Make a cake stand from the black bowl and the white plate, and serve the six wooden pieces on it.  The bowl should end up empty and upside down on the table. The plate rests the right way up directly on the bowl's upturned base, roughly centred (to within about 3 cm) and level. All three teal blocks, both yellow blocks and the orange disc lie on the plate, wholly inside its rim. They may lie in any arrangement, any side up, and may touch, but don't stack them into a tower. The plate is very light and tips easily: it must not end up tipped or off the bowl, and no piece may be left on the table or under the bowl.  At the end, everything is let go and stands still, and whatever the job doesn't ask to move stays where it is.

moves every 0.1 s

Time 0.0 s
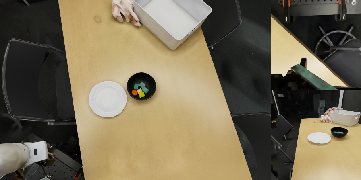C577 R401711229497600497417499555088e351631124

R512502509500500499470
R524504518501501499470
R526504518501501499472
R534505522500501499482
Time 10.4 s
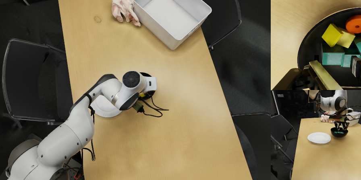C577 R515753309519598510428507569052e422658220

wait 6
R501505502
R502508502
R503511503
R503514503
R504515504
R505515505
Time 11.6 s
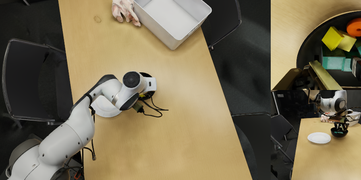C577 R515755309518598509427507568052e423659220

R506513505
R506510506
R506507506
R506504506
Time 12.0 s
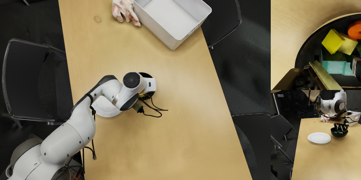C577 R515757309518598509427507568052e423660220

R506503506
R506503506
R506503505
R505503503
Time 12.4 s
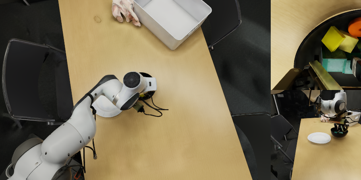C577 R516758310519598510427507568052e423661221

R503502502
R502501501
hold
hold
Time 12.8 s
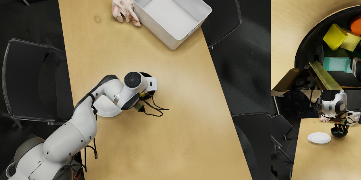C577 R517758310519598510427507568052e424662221

R498499499
R498499499
R498499499
R498499499
R498499499
R499499498
R499499498
R499499498
R498499499
R498499499
R498499499
R498499499
R498499499
R498499499
R499499499500500500460
R499499498500500500460
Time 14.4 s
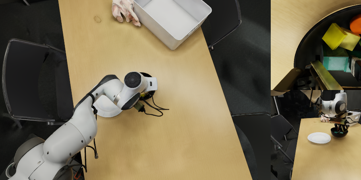C577 R517758311519598510427507569044e424662221

R499499498500500500460
R499499498500500500461
R499499498500500500464
R499499499500500500464
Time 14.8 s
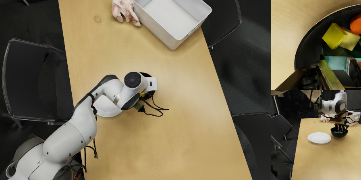C577 R517758310519598510428507569036e424662221

R497484498500502500464
R495469497501503500490
R493449496501511501490
R490434495500518503490
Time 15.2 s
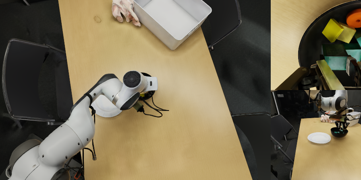C577 R516749310519598511432506573036e422658219

R478443490500522504490
R468457487500523503490
R467476487500520503490
R460492483499518503490
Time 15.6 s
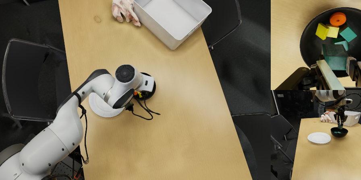C577 R509735308518598508448503586036e416648216

R457499480499518503490
R454501478499518503490
R464500482500514501490
R464498482501514500490
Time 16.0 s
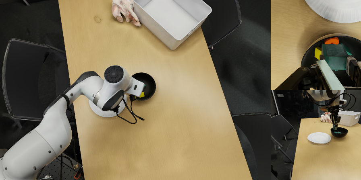C577 R496736303515599504463502593036e409640213

R464498481501515500490
R460498480501516500490
R468497484501513499490
R467496484501513499490
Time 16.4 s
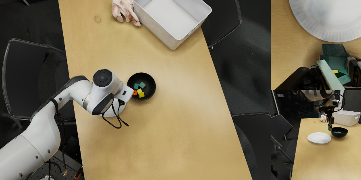C577 R484736298513599502477501597036e403634209

R466496484501514499490
R463496482501516499490
R471495487501512498490
R470495486501513498490
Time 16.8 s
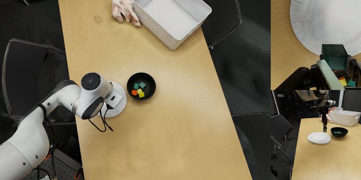C577 R472737293511599500491501600036e398628204

R468495486501514498490
R464496485501516499490
R473496489502513499490
R481509492502515499490
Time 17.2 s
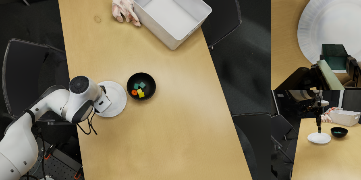C577 R461737288510600498506502600036e394625199

R489522495502517499490
R495527498502516499490
R500531502501512498490
R505530507501508498490
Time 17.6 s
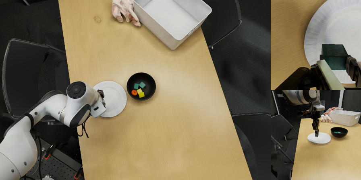C577 R456745285508600497520502598036e393624198

R509529510501506498490
R511524512501504498490
R511521513502503498490
R511517514
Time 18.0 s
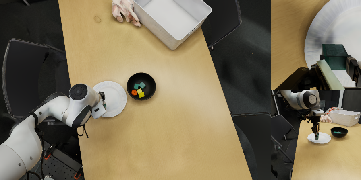C577 R456752284509600496523502597036e394626201

R510514513
R510513513
R510512513
R510512513
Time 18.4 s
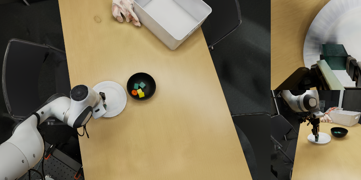C577 R456755284509600496523501597036e394627203

R510512513
R510510513
R510507513
R510505513
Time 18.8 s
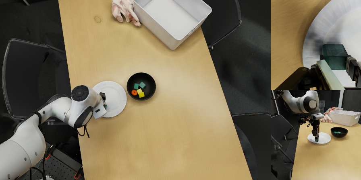C577 R456757284509599496523501597036e395627204

R510503513
R510503513
R509502512
R507502511
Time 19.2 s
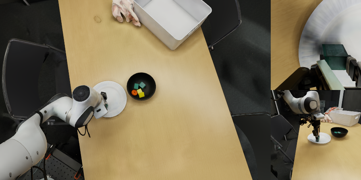C577 R458758286510599498525500597036e395628205

R505501508
R502500505
hold
hold
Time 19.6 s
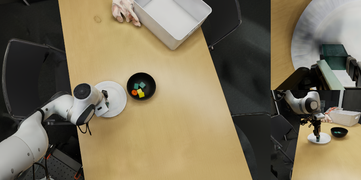C577 R459758288510599498525499597036e396629207

R499499498
R499499497
R499499497
R499499497
R499499498
R498499498
R498499498
R498499498
R498499498
R498499498
R499499498
R499499498
R499499499
R499499499
R499499499
R499498499500500500514
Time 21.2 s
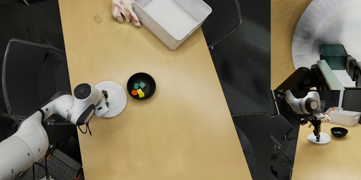C577 R459758288510599498524500597036e396629207

R499498499500500500512
R499498499500500500512
R499499499500500500506
R498485499500499500500
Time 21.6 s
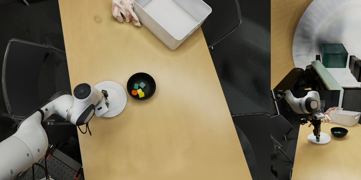C577 R459758287510599498524500597048e395629206

R497471500500498500500
R501458502500490499500
R505449505500483498500
R519460512500478497500
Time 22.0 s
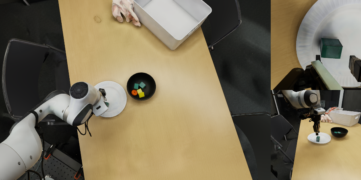C577 R458747288510600500515499599048e394626201

R533475518500477496500
R535491518500482496500
R542502521499482496500
R546508526499482497500
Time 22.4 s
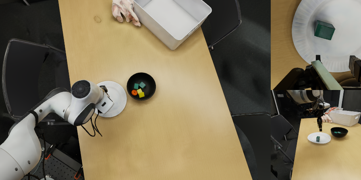C577 R466740291512599503494497600048e395626200

R544510529499483497500
R547511533499483497500
R548511535500482498500
R543511533500483498500
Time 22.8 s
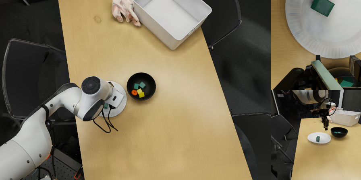C577 R477740296514599506476498597048e400630206

R546511533500483498500
R547511534500482498500
R543510532500483499500
R545510533500483499500
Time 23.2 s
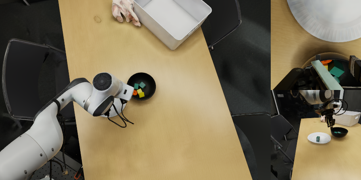C577 R487741303515598508459498591048e406636211

R548511534500482499500
R544511532500484499500
R545512532500484499500
R542513531501484499500
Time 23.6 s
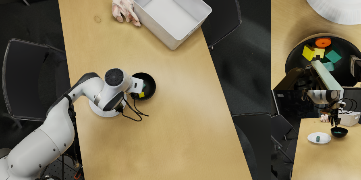C577 R498740309515598511444499583048e412643215

R539513529501486499500
R535513526501488499500
R531512523501490499500
R527511521501492499500
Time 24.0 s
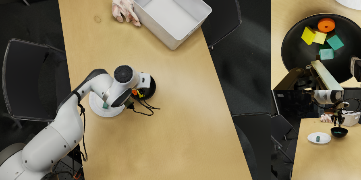C577 R505741314515598513434500575048e418651218

R523511518501494500500
R521511516501495500500
R519511514501496500500
R519511513501496500500
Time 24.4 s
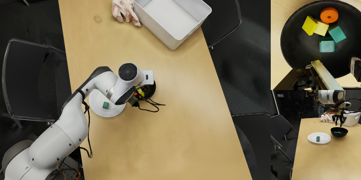C577 R509741316514598514429501571048e420655220

R518512512501496500500
R517512511501497500500
R514512509
R511511507
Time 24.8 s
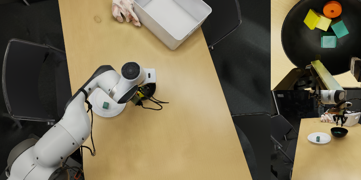C577 R511741318514598514427501568048e422659221

R509511506
R508511505
R508511505
R508509504
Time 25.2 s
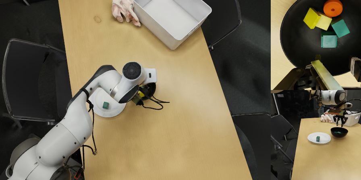C577 R512743318514598514427500568048e423661221

R506506504
R504502503
R501498502
R499497501
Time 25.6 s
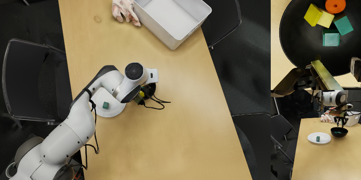C577 R514744320514598515427500568048e424664222

R498497500
R498498498
R499500498
R499500498
R499500498
R499500498
R499500498
R499500498
R499500498
R499500498
R499500498
R499500498
R499499498
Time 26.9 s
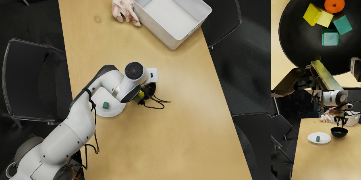C577 R514744320514598515427500568048e424664222

R499499498
R499498498
R500498499
hold
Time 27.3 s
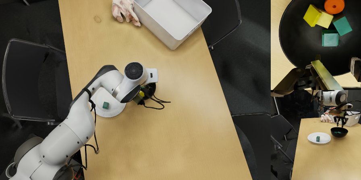C577 R513744319514598515427500568048e424663222

hold
hold
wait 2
R500515500500498500500
R500528500
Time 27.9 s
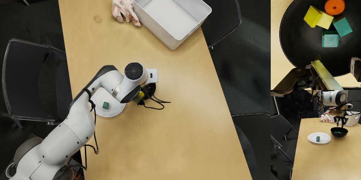C577 R513745319513598514427500568048e424663222

R500528500
R502532503501498499500
R504531505501497499500
R505530506502497499500
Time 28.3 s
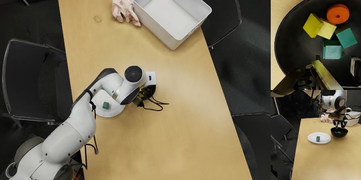C577 R512753317512598514426500567048e424664222

R506528507502498499500
R506524508
R507520509
R507517509
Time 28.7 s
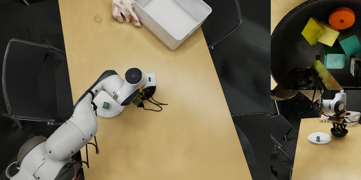C577 R512758318513598514425500566048e425666223

R508515510
R507517509
R508520510
R508521510
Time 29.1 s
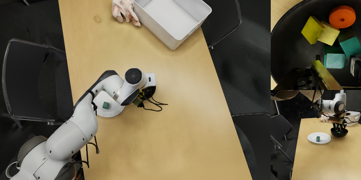C577 R512759318513598514425500566048e425666223

R507521509
R507521508
R506521508
R506521507
R506521507
R506521507
R506521507
R506521507
R503507504
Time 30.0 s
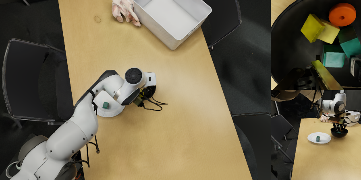C577 R513759319513598515425500566048e425667223

R500494500
R502491502
R503489504
R505491505
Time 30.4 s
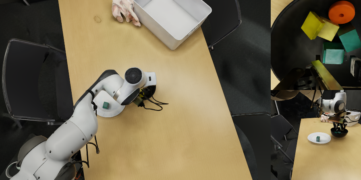C577 R513757319514598515425500566048e425666223

R506494506
R505497506
R505499506
R505501505
